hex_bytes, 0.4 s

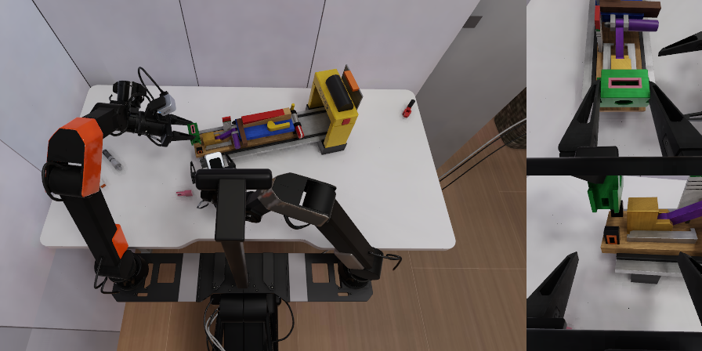R -142 810 465, -35 27 90, 94 8 34, 97. L -193 756 533, 84 51 19, 25 -4 -97, 44. Camera 896, 2 89 46, 100 -2 0

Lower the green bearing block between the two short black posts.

8008008008008008000007A2801854808820802B00
